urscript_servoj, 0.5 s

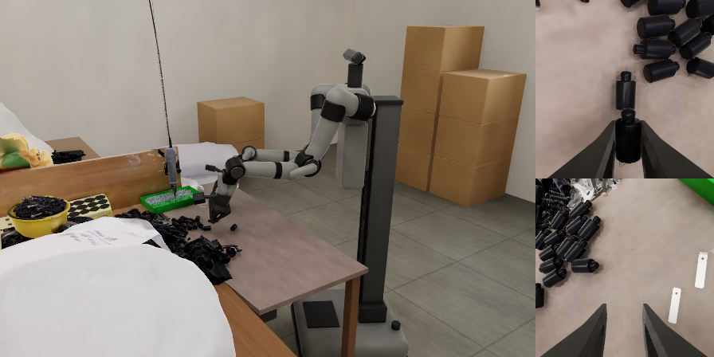R joints 7 -22 -9 -96 9 56 10, 607 26 67, 64 32 -70, 1 -91 -41, 28. L joints -14 -6 19 -86 7 81 -6, 598 208 52, 38 -23 -89, 19 -93 32, 19. Torso joints 645. Base. Camera 470 1869 822, -5 -94 -34, -100 5 0
servoj([0.1274, -0.3823, -0.1530, -1.6715, 0.1559, 0.9724, 0.1786]) # right
rq_move(177) # right
servoj([-0.2439, -0.1077, 0.3230, -1.4971, 0.1220, 1.4190, -0.1079]) # left
rq_move(201) # left
set_torso([0.645])
set_base([0.000, 0.000, 0.0000])

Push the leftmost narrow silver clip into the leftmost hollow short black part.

servoj([0.1611, -0.4355, -0.1787, -1.6485, -0.0947, 0.9101, 0.2114]) # right
rq_move(174) # right
servoj([-0.1983, 0.0886, 0.1796, -1.5569, 0.0852, 1.3751, -0.1567]) # left
rq_move(255) # left
set_base([0.000, 0.000, -0.0002])
